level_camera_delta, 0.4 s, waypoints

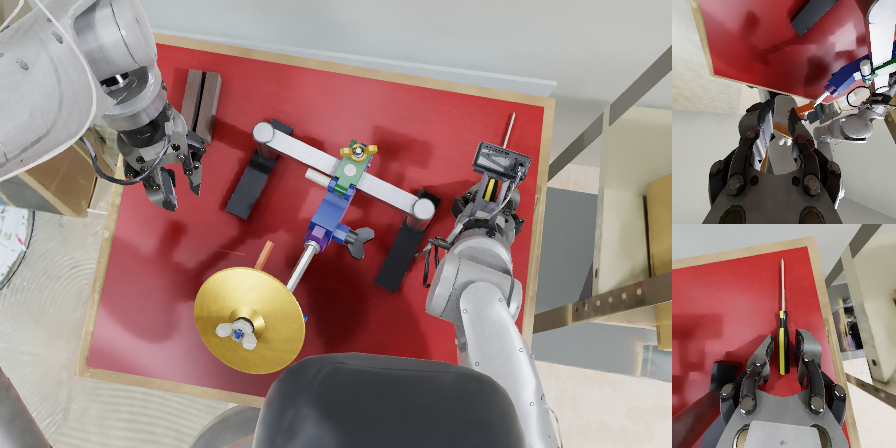R 221 1236 254, 23 70 67, 95 0 -32, 29. L -183 1047 220, 21 88 -42, 94 -6 34, 17. Camera 1255, 0 99 17, 100 0 0

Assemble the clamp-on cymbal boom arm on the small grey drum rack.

R500501499499500500471 L500500500500500500499
